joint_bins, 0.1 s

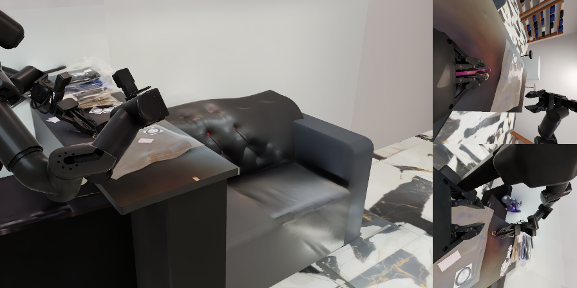R joints -37 -47 32 -115 -29 24 88, 322 -56 449, -40 77 -49, 89 47 0, 42. L joints 63 68 35 -141 48 14 -17, 333 171 358, 51 -70 -49, -81 -58 -1, 18. Camera 52 -1306 944, 43 80 -41, 88 -48 0

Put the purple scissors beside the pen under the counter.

128 128 128 128 128 128 128 106 128 128 128 129 128 127 126 0
